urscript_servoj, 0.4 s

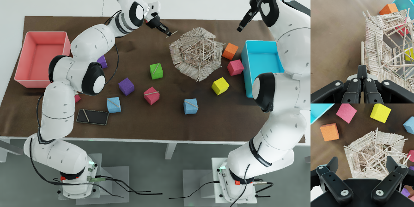R joints 11 11 -19 -82 17 86 121, 595 -383 338, -10 22 -97, -79 58 21, 88. L joints -22 41 -10 -71 -39 125 42, 687 -50 165, -1 -67 -74, -74 -50 46, 3. Camera -175 9 1197, 39 0 -92, 3 -100 1
servoj([0.1955, 0.1939, -0.3277, -1.4360, 0.2947, 1.5086, 2.1090]) # right
rq_move(0) # right
servoj([-0.3873, 0.7224, -0.1688, -1.2375, -0.6768, 2.1868, 0.7413]) # left
rq_move(246) # left

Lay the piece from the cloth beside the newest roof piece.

servoj([-0.4588, 0.8385, -0.1533, -1.0185, -0.6310, 2.0940, 0.5535]) # left
rq_move(255) # left
